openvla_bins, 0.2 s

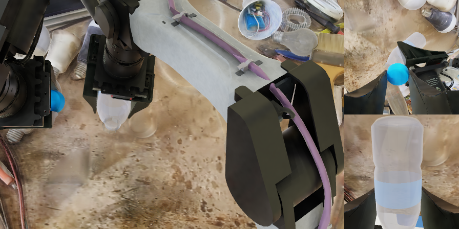R -97 -14 719, -22 33 92, 97 14 18, 53. L -165 -17 576, -14 7 99, 0 -100 7, 30. Camera 703, 10 -50 -86

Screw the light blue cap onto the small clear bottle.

122 130 124 105 134 144 37 128 128 128 128 128 128 0
